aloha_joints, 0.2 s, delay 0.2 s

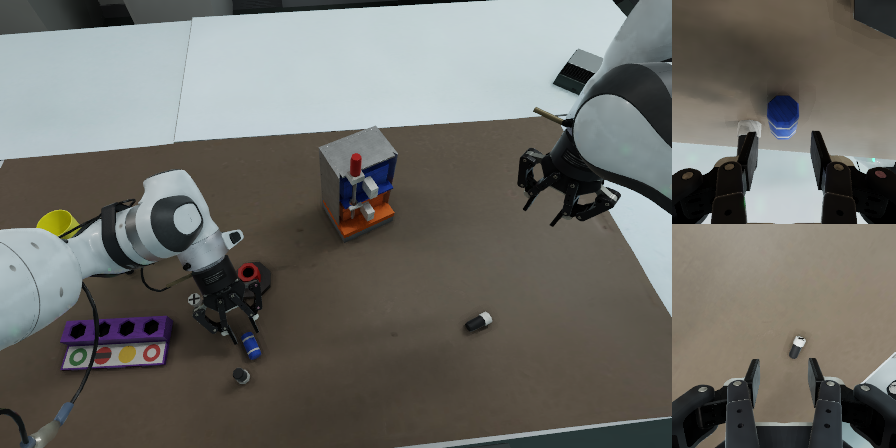R joints 10 -19 -6 -119 -1 97 56, 440 -373 294, -6 -1 -100, -76 -64 5, 44. L joints -22 17 -1 -119 -28 98 -28, 364 163 43, -66 -28 -70, 39 -92 -1, 43. Camera 145 -5 810, 51 -5 -86, -10 -99 0
[-0.387, 0.291, -0.013, -2.072, -0.484, 1.715, -0.496, 0.49, 0.173, -0.332, -0.101, -2.080, -0.024, 1.689, 0.982, 0.50]

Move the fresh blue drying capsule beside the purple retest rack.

[-0.387, 0.323, -0.014, -2.093, -0.495, 1.770, -0.461, 0.49, 0.173, -0.332, -0.101, -2.080, -0.024, 1.689, 0.982, 0.50]
